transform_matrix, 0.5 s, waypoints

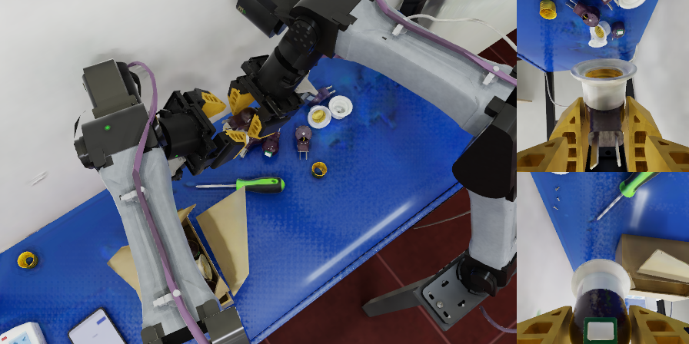R 407 -25 205, 7 54 -84, -100 0 -9, 33. L 406 10 232, 4 -81 -59, 99 -2 10, 46. Camera 129 149 816, 30 -21 -93, -58 -82 0
right matrix: 0.049 -0.996 0.072 0.407 -0.839 -0.002 0.544 -0.025 -0.542 -0.087 -0.836 0.205; gripper: 0.033
left matrix: 0.092 0.995 0.038 0.406 0.590 -0.024 -0.807 0.010 -0.802 0.097 -0.589 0.232; gripper: 0.046

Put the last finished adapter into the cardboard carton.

right matrix: 0.051 -0.996 0.074 0.407 -0.840 -0.003 0.542 -0.025 -0.540 -0.090 -0.837 0.204; gripper: 0.000
left matrix: 0.088 0.995 0.036 0.406 0.589 -0.023 -0.808 0.010 -0.803 0.093 -0.589 0.232; gripper: 0.000
